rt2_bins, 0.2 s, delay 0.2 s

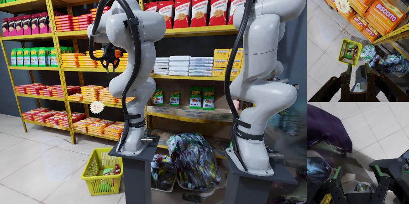R 227 -564 708, -37 -35 -86, -84 52 15, 82. L 241 569 944, 25 17 -95, 62 -79 3, 38. Camera -731 19 1032, 93 22 -29, 23 -97 -1

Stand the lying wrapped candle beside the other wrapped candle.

0 103 127 121 143 134 108 24 128 128 128 128 128 128 148
